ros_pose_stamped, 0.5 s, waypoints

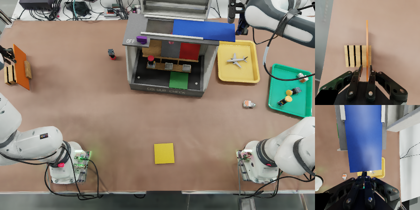R 526 -364 374, 13 -7 -99, 98 -12 14, 1. L 530 914 143, 1 1 -100, 33 -94 0, 26. Camera -88 16 1042, 35 1 -94, 0 -100 -1
right_pose: {position: {x: 0.5263, y: -0.3639, z: 0.3743}, orientation: {x: 0.747, y: 0.661, z: 0.023, w: 0.070}}
right_gripper: {position: 0.0005}
left_pose: {position: {x: 0.5303, y: 0.9140, z: 0.1432}, orientation: {x: -0.986, y: -0.169, z: -0.003, w: 0.003}}
left_gripper: {position: 0.0258}

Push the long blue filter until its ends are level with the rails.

right_pose: {position: {x: 0.5361, y: -0.3267, z: 0.3703}, orientation: {x: 0.748, y: 0.660, z: 0.025, w: 0.069}}
right_gripper: {position: 0.0006}
left_pose: {position: {x: 0.5303, y: 0.9140, z: 0.1433}, orientation: {x: -0.986, y: -0.169, z: -0.003, w: 0.003}}
